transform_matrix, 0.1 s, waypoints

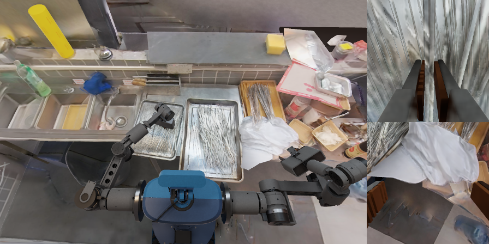R 215 -490 336, 55 4 -84, 50 -82 29, 68. L 493 133 32, 5 -2 -100, -31 -95 0, 7. Camera -88 -15 1211, 47 2 -88, 2 -100 -1
right matrix: 0.671 0.498 0.549 0.215 0.576 -0.817 0.037 -0.490 0.467 0.291 -0.835 0.336; gripper: 0.068
left matrix: 0.948 -0.314 0.052 0.493 -0.313 -0.949 -0.019 0.133 0.055 0.002 -0.998 0.032; gripper: 0.007

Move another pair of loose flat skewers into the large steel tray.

right matrix: 0.670 0.498 0.551 0.216 0.576 -0.817 0.038 -0.489 0.469 0.292 -0.834 0.337
left matrix: 0.978 -0.205 0.038 0.483 -0.193 -0.959 -0.207 0.104 0.079 0.195 -0.978 0.112; gripper: 0.000
